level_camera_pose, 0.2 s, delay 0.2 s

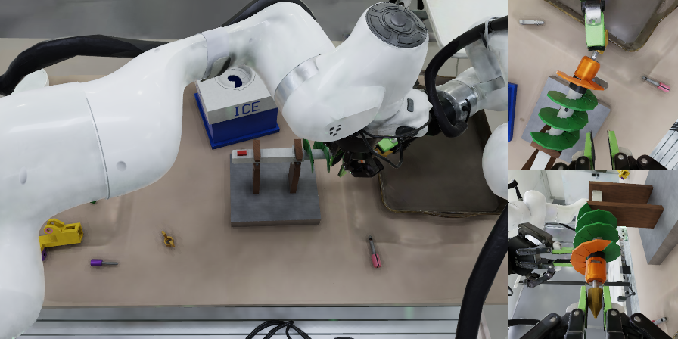R 269 709 471, -82 2 -57, -3 100 7, 18. L 165 656 399, 2 100 9, 59 6 -80, 17. Camera 858, 1 86 51, 100 -2 0
R567677368418502443497600507018 L541664350502600509559506420017

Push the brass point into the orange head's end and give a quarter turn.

R565677368418502443497600508000
